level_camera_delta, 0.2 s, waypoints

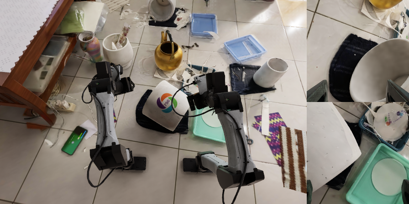R 204 673 384, -10 84 53, 94 -10 33, 98. L -141 686 457, 32 78 54, 91 -40 3, 63. Camera 971, -1 88 47, 100 2 0

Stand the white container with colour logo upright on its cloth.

R444513490510472493500 L557518523492501450499
